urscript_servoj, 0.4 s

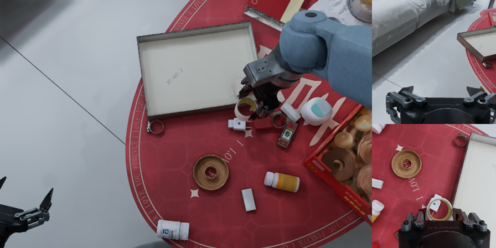R joints -129 -55 73 89 42 -6 -50, 459 -139 93, -11 24 -96, 92 39 -1, 47. L joints 108 -79 -72 -135 -16 35 41, 299 330 129, 77 -22 -59, -25 -97 3, 104. Camera 163 4 1101, 25 -1 -97, -2 -100 0
servoj([-2.2537, -0.9654, 1.2808, 1.5610, 0.7356, -0.1055, -0.8772]) # right
rq_move(138) # right
servoj([1.8785, -1.3745, -1.2529, -2.3498, -0.2782, 0.6110, 0.7235]) # left
rq_move(0) # left

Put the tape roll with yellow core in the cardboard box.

servoj([-2.3323, -1.1088, 1.3372, 1.3529, 0.8047, -0.1133, -0.9160]) # right
rq_move(247) # right
